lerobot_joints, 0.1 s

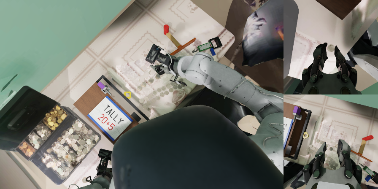R joints -59 -39 49 -114 -39 0 50, 440 -124 191, 50 50 -71, 71 -71 0, 36. L joints 69 -19 15 -126 40 47 -8, 61 228 16, 31 -18 -94, -50 -87 0, 21. Camera 190 20 1054, 15 -5 -99, -32 -95 0
{"right_j1.pos": -59.4, "right_j2.pos": -39.4, "right_j3.pos": 49.1, "right_j4.pos": -113.6, "right_j5.pos": -39.0, "right_j6.pos": -0.4, "right_j7.pos": 49.9, "right_grip.pos": 30, "left_j1.pos": 68.7, "left_j2.pos": -19.2, "left_j3.pos": 15.2, "left_j4.pos": -125.8, "left_j5.pos": 40.2, "left_j6.pos": 46.7, "left_j7.pos": -7.9, "left_grip.pos": 17}

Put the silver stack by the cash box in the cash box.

{"right_j1.pos": -59.4, "right_j2.pos": -39.4, "right_j3.pos": 49.1, "right_j4.pos": -113.6, "right_j5.pos": -39.0, "right_j6.pos": -0.4, "right_j7.pos": 49.9, "right_grip.pos": 30, "left_j1.pos": 69.7, "left_j2.pos": -16.8, "left_j3.pos": 15.9, "left_j4.pos": -128.3, "left_j5.pos": 41.6, "left_j6.pos": 47.6, "left_j7.pos": -5.3, "left_grip.pos": 0}
